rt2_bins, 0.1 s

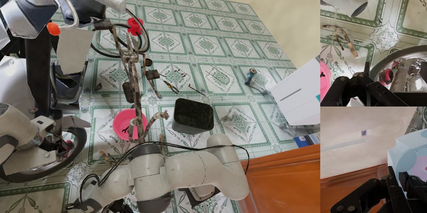R -100 2 222, -81 -57 -17, 25 -7 -97, 13. L 300 271 483, -16 0 -99, 4 100 -1, 76. Camera 65 -4 1218, 40 -33 -86, -36 -91 19

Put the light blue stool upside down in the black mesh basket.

0 126 122 147 139 129 138 254 128 128 128 128 128 128 32
